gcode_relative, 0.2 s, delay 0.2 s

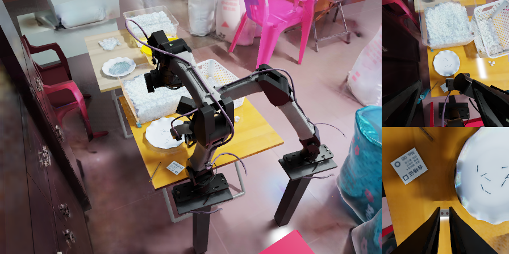R 218 207 41, 3 32 -95, 100 4 4, 15. L 274 275 319, 47 1 -88, -1 -100 -1, 90. Camera -559 448 991, 66 -21 -72, -31 -95 -1

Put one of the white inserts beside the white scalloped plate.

T1 G91 G1 X-1.2 Y-0.3 Z-2.5 A-0.3 B0.0 C0.2 S12.5
